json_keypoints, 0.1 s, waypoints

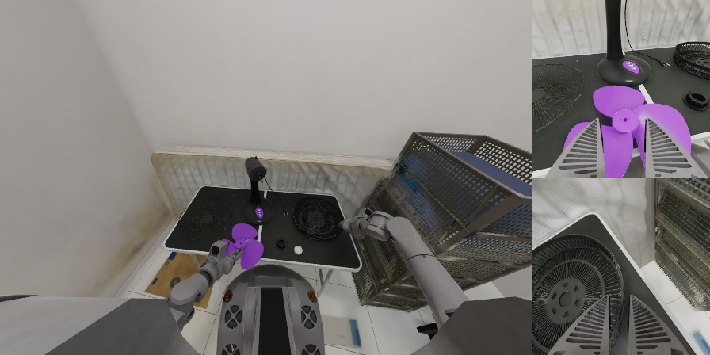R 378 -407 61, 51 -8 -86, -56 -79 -26, 29. L 263 177 84, 77 -23 -60, -29 -96 -1, 69. Base. Camera -108 24 811, 78 0 -62, 0 -100 0
{"right": {"points": [316.8, -397.3, 163.9, 391.8, -387.5, 67.6, 364.4, -426.3, 54.8]}, "left": {"points": [170.4, 204.4, 156.1, 249.8, 134.6, 83.9, 275.4, 219.9, 84.6]}, "base": [0.0, 0.0, 0.000]}

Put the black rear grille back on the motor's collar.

{"right": {"points": [320.8, -398.6, 158.5, 397.2, -388.7, 63.1, 369.2, -428.5, 49.9]}, "left": {"points": [170.6, 205.6, 155.6, 249.7, 134.5, 84.2, 276.0, 220.3, 84.2]}, "base": [-0.1, 0.2, 0.000]}
